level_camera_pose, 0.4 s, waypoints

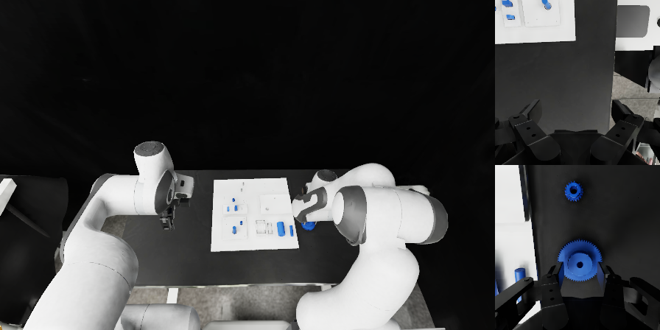R 307 1051 569, 2 100 -2, 100 -2 4, 41. L -234 786 438, -1 100 -2, 1 -2 -100, 85. Camera 1093, 2 76 65, 100 -2 0
R577763392502600498600498504041 L441697359499600498501498400085

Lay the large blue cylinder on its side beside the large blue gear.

R562753388501600500600499505042
